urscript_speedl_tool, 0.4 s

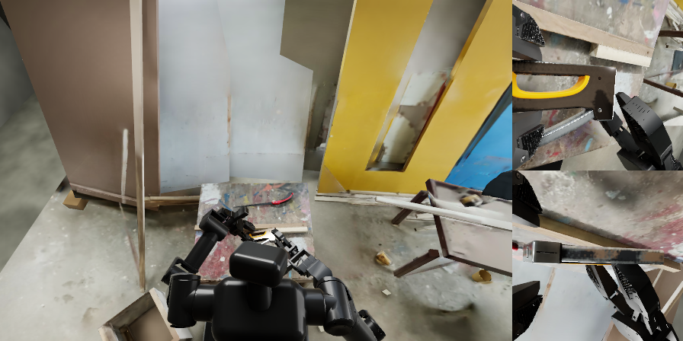R 97 1341 478, -59 38 71, -24 -93 29, 64. L 3 1360 477, 72 68 -16, 7 -30 -95, 57. Camera 1441, 0 83 55, 100 -1 0

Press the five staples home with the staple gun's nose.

speedl(in_tool([-0.001, 0.000, 0.011, 0.00, 0.00, 0.00]), a=5) # right
rq_move(54) # right
speedl(in_tool([0.001, 0.000, -0.001, 0.00, 0.00, 0.00]), a=5) # left
rq_move(206) # left
